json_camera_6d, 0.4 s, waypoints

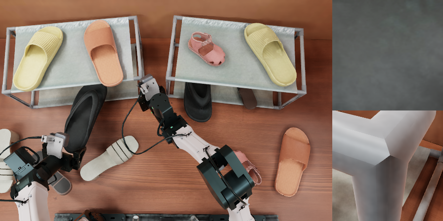R -88 -97 902, -49 -69 52, 86 -50 15, 12. L -335 128 868, 29 -42 86, 95 25 -20, 87. Camera 969, 0 -28 -96
{"right": {"position": [-0.088, -0.097, 0.902], "rotation": [-0.156, -0.520, -0.840, 0.855, -0.496, 0.148], "gripper": 0.012}, "left": {"position": [-0.335, 0.128, 0.868], "rotation": [0.127, -0.871, -0.475, 0.947, 0.249, -0.202], "gripper": 0.087}}

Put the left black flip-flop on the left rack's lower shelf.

{"right": {"position": [-0.088, -0.097, 0.901], "rotation": [-0.168, -0.525, -0.834, 0.853, -0.502, 0.145], "gripper": 0.000}, "left": {"position": [-0.393, 0.099, 0.844], "rotation": [0.064, -0.948, -0.313, 0.992, 0.094, -0.079], "gripper": 0.064}}
